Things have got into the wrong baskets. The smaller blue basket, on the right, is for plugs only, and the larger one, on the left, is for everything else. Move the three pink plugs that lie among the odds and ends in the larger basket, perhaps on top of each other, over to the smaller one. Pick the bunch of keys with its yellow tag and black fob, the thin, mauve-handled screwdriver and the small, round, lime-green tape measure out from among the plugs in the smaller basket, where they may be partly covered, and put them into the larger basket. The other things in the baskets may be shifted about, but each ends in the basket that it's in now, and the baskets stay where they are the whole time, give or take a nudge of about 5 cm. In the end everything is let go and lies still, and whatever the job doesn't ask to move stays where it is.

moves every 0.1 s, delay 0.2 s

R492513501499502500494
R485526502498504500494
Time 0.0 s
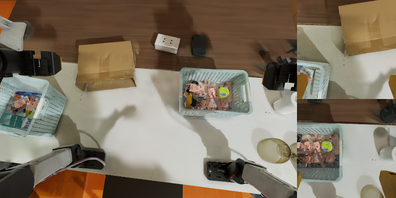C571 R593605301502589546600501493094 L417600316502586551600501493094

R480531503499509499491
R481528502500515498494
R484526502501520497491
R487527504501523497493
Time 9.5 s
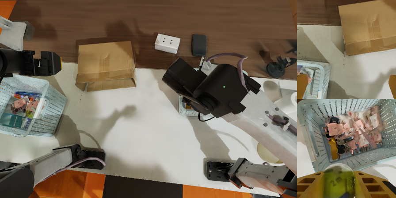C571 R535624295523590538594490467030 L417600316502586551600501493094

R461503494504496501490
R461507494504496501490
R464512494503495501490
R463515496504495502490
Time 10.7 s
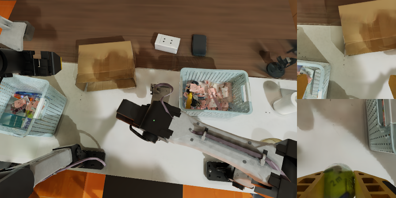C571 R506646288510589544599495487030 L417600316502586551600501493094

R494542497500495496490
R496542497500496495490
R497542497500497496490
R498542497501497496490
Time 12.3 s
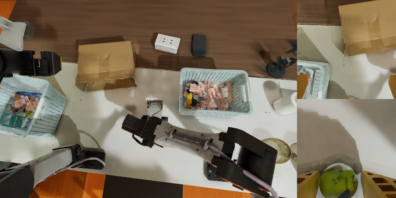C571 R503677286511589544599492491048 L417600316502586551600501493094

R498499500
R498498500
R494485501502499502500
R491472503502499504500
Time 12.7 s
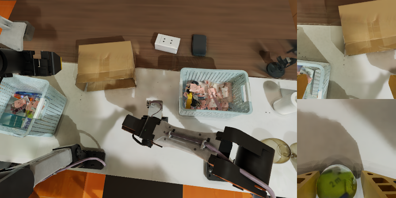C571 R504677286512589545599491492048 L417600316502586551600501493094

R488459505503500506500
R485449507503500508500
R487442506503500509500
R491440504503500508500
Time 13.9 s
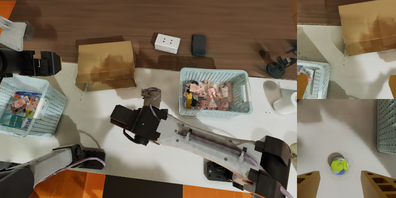C571 R502645287511589544599490496048 L417601315502587550600501494092

R516464503495498506500 L480513490499491499500
R523468502494497504500 L478512490499487499500
R532469504493497504500 L473515488498481499492
R534469506494496505500 L470517488497477498492
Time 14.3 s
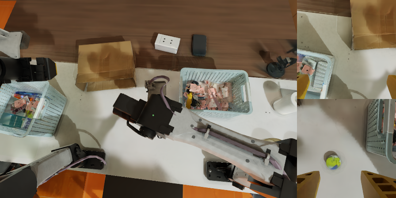C571 R508636288512591539599487498048 L409608312498589545600500505090

R537475506494496506494 L468517488496475498492
R540482505493495505494 L468517488496474498495
R543492502492494503495 L468517488497474498494
R543499500491494501500 L467519488497474498495
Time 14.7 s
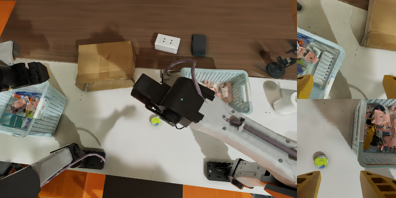C571 R520629292509593535600491500043 L400614308490592539596498529078

R543502500492493501500 L468520488496474497494
R542502501492493502500 L469522488496474497500
R541501501493493503495 L470527489496473496494
R539501501494493504495 L472530488495473496495
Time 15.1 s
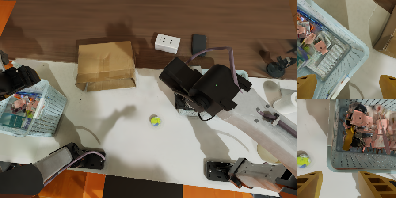C571 R535630295510596528599489503042 L390619304484593531585497553071

R538502501494493504495 L474532489495473495493
R538502501494492504500 L476533489496473495495
R537502502494492504500 L479535490497473495494
R536503502494492504500 L482536490497473495495
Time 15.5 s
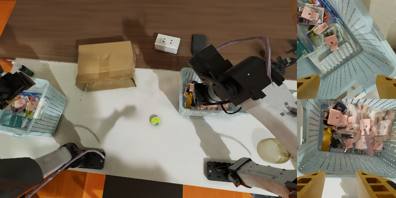C571 R550631298509597522599489506035 L382629301481596522568496573063

R534508502494492503495 L485538491498477496493
R532513501494492503495 L487540491498481497495
R523520501495493504495 L491536494499488499500
R514523499496494504500 L493530497500493500500
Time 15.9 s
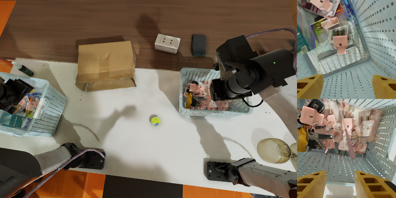C571 R563634301509598516599489511031 L377641299481597516550495587055

R507523498497495504500 L494523498501496501500
R502521496497496504500 L496515497500497501500
R500517496498498504500 L497508497
R498515496498499504500 L497504498
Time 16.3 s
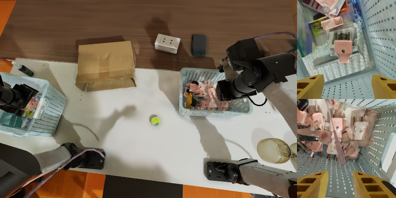C571 R568641302509598515598489516028 L376649299480597517546494589055

R498512496498500504500 L497503498
R498511496498500504500 L497503498
R498511496498500504500 L497503498
R498512496498501504500 L498503498
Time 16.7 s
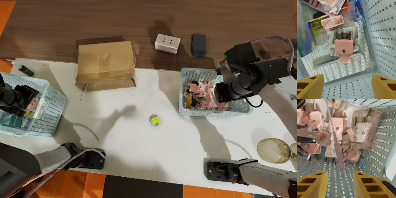C571 R568645302508599515598489517028 L376649299480597517545494589055

R499512496497501504500 L498502498
R499509496497501504500 L499501499
R499506496498501504500
R498504496498501504500
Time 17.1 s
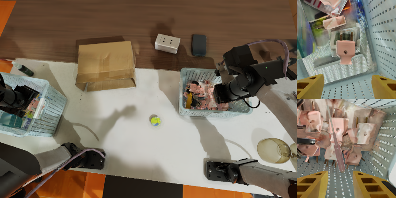C571 R568647303509599514598489518028 L375650298479596516544495590054

R498503495498501504500
R498503495498501504500
R498503495498501504500
R498502496499501504500
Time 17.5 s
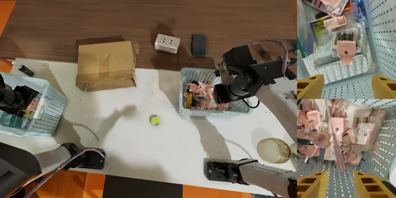C571 R568648302508599514598490518028 L375650298479597516544495590054

R498500498
R499499499
hold
hold
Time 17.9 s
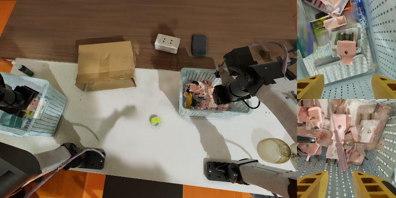C571 R568649302505599512598493517028 L375650298479597516544495590054

hold
R500498500
R500498500
hold
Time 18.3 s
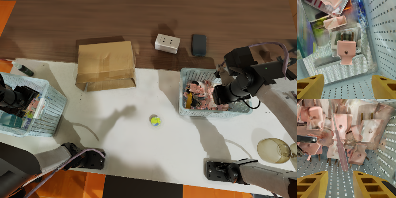C571 R567649301505599512598493517028 L375650298479597516544495590054

hold
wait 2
R501513503 L491505508499499500500
R501525505 L483510516497499500500
R502531502 L484518514495498499500
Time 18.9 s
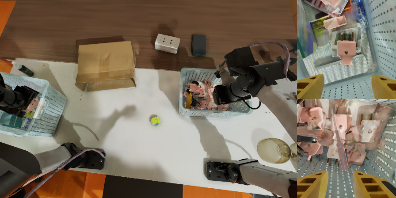C571 R567649302504599514598493517028 L375651299479597515544495590054

R503530500497500499500 L487516510496498500500
R503527500496500499500 L492513505497498500500
R502519499496499499500 L494507504
R502516499496499499500 L496507502499500501500
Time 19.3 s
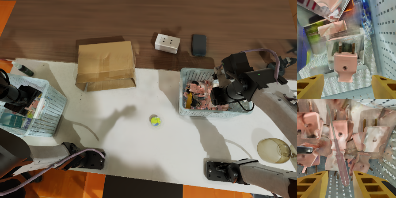C571 R568657304504599516598494516028 L371659301482598508542500591054

R501515500497500499500 L498508501
R501516500497500499500 L500510498498500500500
R502515499496500499500 L502512496497500498500
R502514498496500499500 L501511496
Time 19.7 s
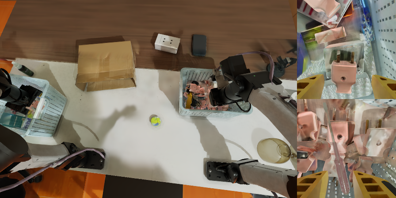C571 R568661304504599516598493517028 L370661302481598508542500591054

R501512499497500499500 L501508497
R502512499497500499500 L501508497
R502513499497500499500 L499508498
R502514499497500499500 L500508497
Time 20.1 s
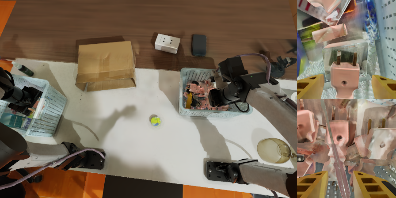C571 R568662304504599516598493517028 L370664302482598507542501591054

R502512498497500499500 L500506497
R502509498497500499500 L500504497
R502507499497500499500 L500503498
R502506499497500499500 L500502497
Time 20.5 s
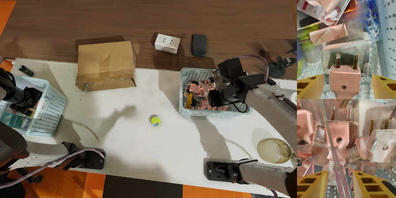C571 R568664304504599515598493517028 L370665302482598507542501591054

R502506499497500499500 L500502497
R502507499497500499500 L500502497
R501505500 L501502498
R501502500
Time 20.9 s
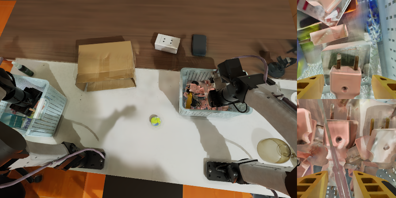C571 R568665304504599514598493517028 L370666301482598507541501591054

hold
hold
hold
R500499501500500500472 L500500500500500500460
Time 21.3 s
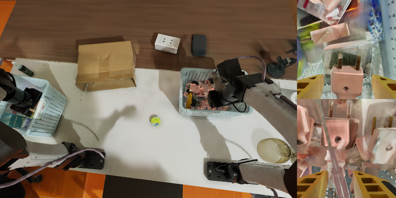C571 R568666304505599513598493517028 L370666301483598506541502591054

R500499501500500500472 L500500500500500500460
R500499501500500500489 L500500500500500500467
R500499501500500500490 L500500500500500500468
R500499501500500500490 L500500500500500500469
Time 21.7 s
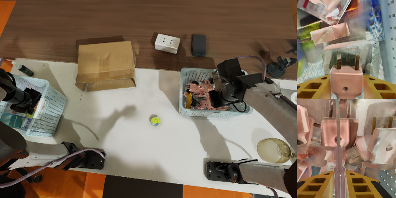C571 R568666304505599513598493517011 L370666301483598506542502591032

L500500500500500500468
hold
R500499502
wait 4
R499486503502500501490
R498473506504500501490
R497463510506500501490
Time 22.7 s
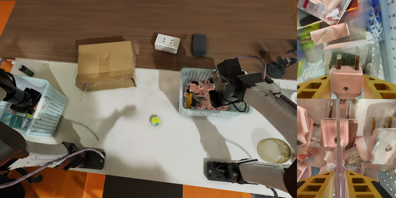C571 R568666303505599511598493517011 L370666301483598506542502591032

R496458512508500502490
R497453509508500502490
R497450504506500501490
R498449502505500501490
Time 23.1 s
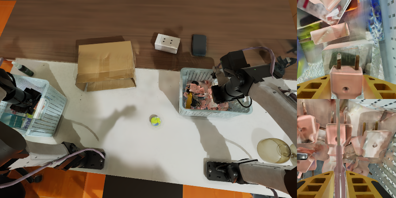C571 R568655306504599514598493517011 L370666301483598506542502591032

R498463502505500501490
R495463501505499501490
R494460495502499501490
R493459497
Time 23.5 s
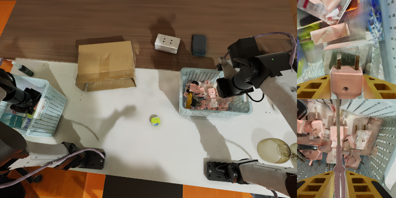C571 R568642306504599514598493517011 L370666301483598506542502591032

R483464496503499501490
R474469489501499500490
R472475489
R469485489500502500490
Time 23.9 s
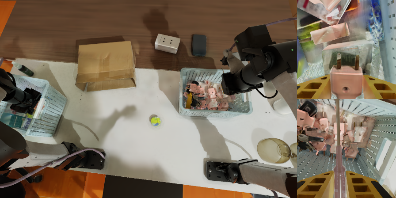C571 R565629303504599514598493520011 L370666301483598506542502591032

R465493487
R463497485499503500490
R463500485500504500490
R463503485501504500490
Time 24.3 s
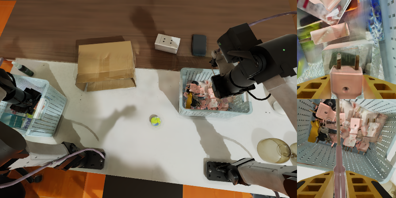C571 R553625298504599512597493524011 L370666301483598506542502591032

R461506485501504500490
R461508484501505500490
R461509485502505500490
R460508486502505501490
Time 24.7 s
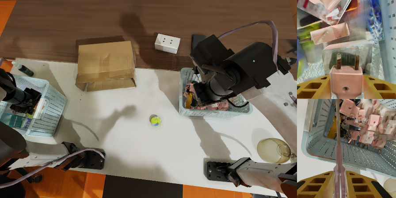C571 R541627293505599511596493525011 L370666301483598506542502591032

R460508486502505501490
R460508486502505501490
R459507486503504501490 L499494501
R459507486503504501490 L498489502501500501490
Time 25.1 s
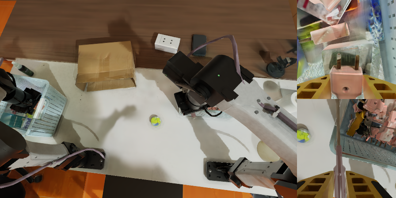C571 R528630287505599511596492526011 L370666301483598506542502591032

R466505489503504501490 L498487503
R472505491502504501490 L495472507503500503490
R475503493502504501490 L492458511505500505490
R478503493502503501490 L489451515507500506490
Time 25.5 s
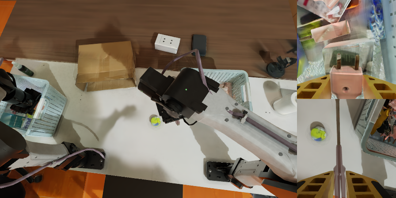C571 R517633283506599512596491526011 L371665300484599504542503591032

R476504492502503501490 L491445512507500506490
R475504491502503501490 L495442508506500505490
R473505490502502501490 L496439506506501505490
R480504492502502501490 L495452507506501506490
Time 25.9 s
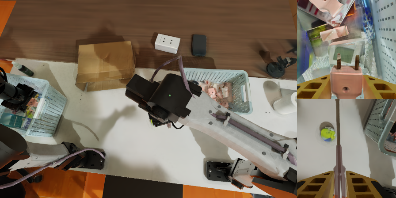C571 R509634281505599512596492526011 L370654302484599505542502591032

R479504491502502501490 L498452505505502505490
R475503491502502501490 L502450501503504503490
R472504489 L501446502503505504490
R470507487 L505445504505507505490
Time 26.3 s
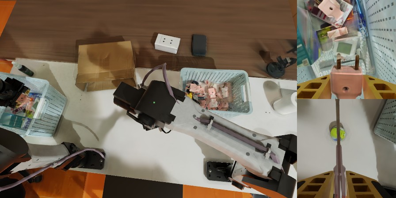C571 R502635278504599513596492526012 L370642301484599505543502590032

R468508486502502501490 L512447503504509504490
R473506488502502501490 L513455502504509504490
R472511488502501501490 L519458504505511504490
R469515487502501502490 L526461503504512504490
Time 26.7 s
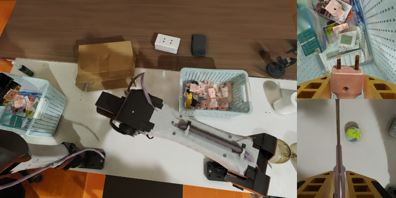C571 R492638275503599513596493527012 L372629301483598506548503587032

R473526486502501500490 L533463504505514504490
R477535485501501498490 L535464504506514505490
R488529489501502497490 L527471502506511504490
R495535492501502497490 L530476502506511504490
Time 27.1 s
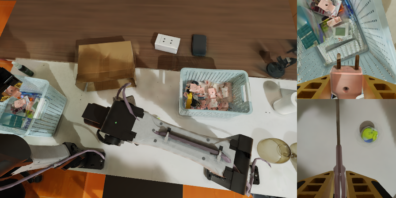C571 R482644271501599514596495528012 L381622302484598508560503580032

R497541494501502497490 L536481501506512504490
R499545493501501497490 L543482500506514504490
R502548493500501496490 L545488497505514503490
R505550493500501496490 L545494496503513502490
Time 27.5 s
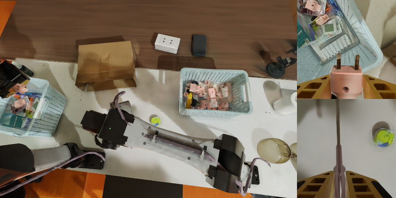C571 R479654271501599514596495528012 L392617304482597515571502570032

R507551494500501495490 L544497496502512502490
R508545494500501495490 L544497496503511502490
R508538494500501496490 L543497495504511502490
R507532495500501497490 L541497495505510502490
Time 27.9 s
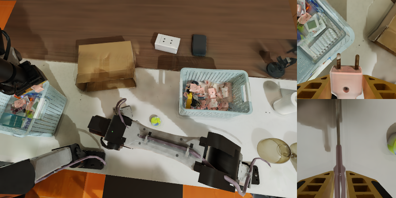C571 R479669270502599514596494528012 L407617305484597520583503556032

R507524495501501497490 L541497497505510501490
R508519495500501496490 L541497499505510501490
R508515496500501497490 L540497499505510501490
R506512496501501497520 L540497499506510501490
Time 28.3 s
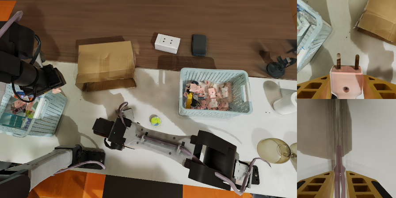C571 R479675270502599514596494528012 L422618304486596523591503541032

R507511496501501497520 L539496499506510501490
R506510496501501497515 L539496499506510500490
R507510496501501497500 L539497499506510500490
R502495496501501499500 L534498500505508500490
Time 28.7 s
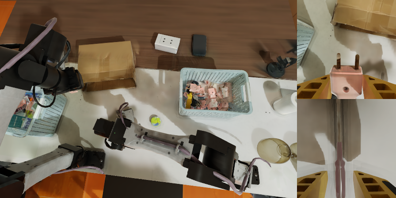C571 R479675270502599514596494528030 L436618305489595529597503525032

R498481495501501501500 L529500500503506500490
R492466496502501504500 L525501501502505500490
R487464497503501506500 L519499501503504500490
R498464493502501506500 L526498501504506500490
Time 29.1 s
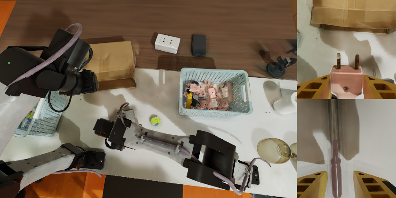C571 R480673270505599513596492527030 L447619305493594532599503514032

R514465488501501503500 L534497502504509500490
R523463485500502502500 L541498502504511499490
R531471482499502502506 L543495504505512498490
R536482480498503502506 L544491504506513497490
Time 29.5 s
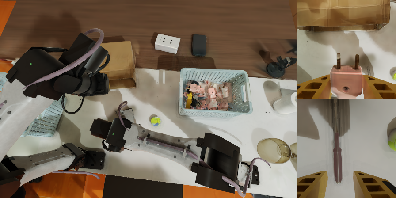C571 R483665268504599514596492527030 L457622305495594533600504503032

R539489478497503502500 L544490504506513497490
R537491477496503503500 L545491503506513498490
R536491477496503504500 L546491503506514498490
R535491478496503504500 L545491503506514498490
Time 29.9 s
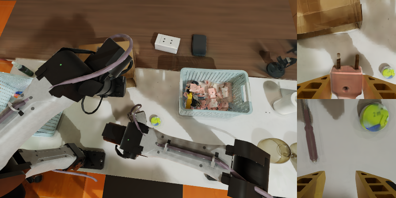C571 R496662263506599512596491525035 L472623305501593536599503488032

R535491478496503504507 L545490503506515497490
R535491478496503505507 L546490503506515497490
R534492478496503505500 L546490502505516497490
R534493478496503505505 L546491502505516497490
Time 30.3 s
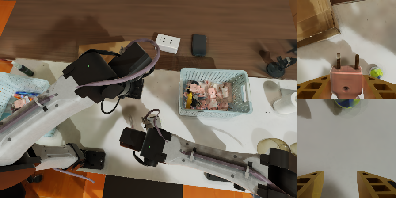C571 R508660258506599508597493523041 L486624306508592539596503473032

R535494478495503504504 L548491501505517497490
R535495478495502504500 L548491500504517497490
R536496477495502503500 L549491499503517496490
R539497477495503502500 L550492498503517496490
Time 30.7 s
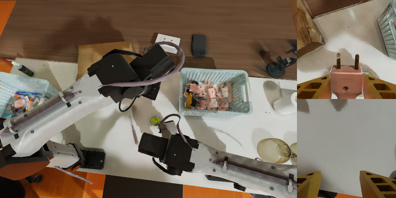C571 R520658252502600506598497521045 L500625308514591540591504459032

R539498478495503502500 L550491497503517495490
R538499478496502501506 L550492496503518495490
R538500478496502500506 L549491497503518495490
R525502484497501500500 L550491496502518495490
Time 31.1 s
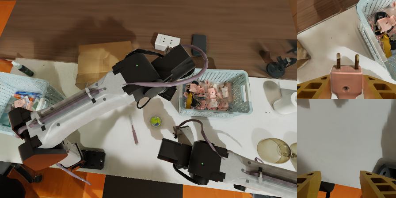C571 R532657247501600503598499519048 L514626308522589539583504445032

R512502490497501501500 L551492496502518495490
R505503493 L551493495502518495490
R505503493 L551494495502519495490
R505503494 L551496495502519495490
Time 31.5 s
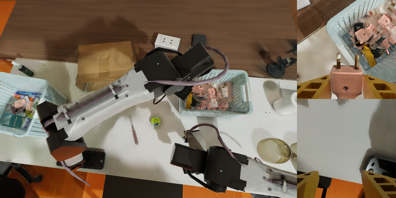C571 R537657244501600501598499519051 L528627310529588537574503432032

R504502494 L550499495502519494490
R502501496 L547501494502518494490
R501501497 L545506495502517494490
R501501498 L545509496502517493490
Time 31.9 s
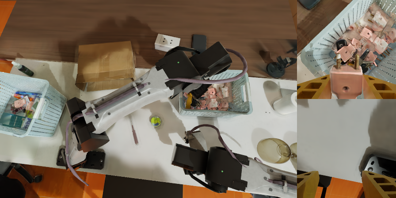C571 R538657243501600500598499519051 L543630311537587533562503422032

L541511496502515494490
L531519495501513496490
L525525493500510498490
L517526492498509500490
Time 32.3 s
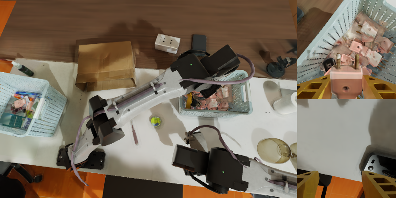C571 R539657243501600499598500518051 L554637313544584530552503415032

L516535493497508502490
L518541494497507501490
L522537498499505499490
L522531499499504498490
